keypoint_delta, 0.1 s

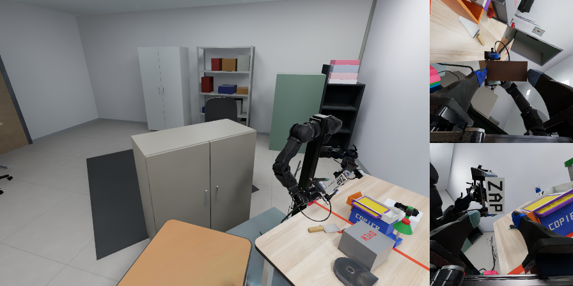R 651 645 945, 92 -34 19, 35 49 -80, 61. L 699 612 952, -58 37 -73, 5 -87 -49, 80. Camera 843, 0 39 92, 100 0 0

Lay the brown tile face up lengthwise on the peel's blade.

R500500500498498504502502496 L501497500503505502502494495
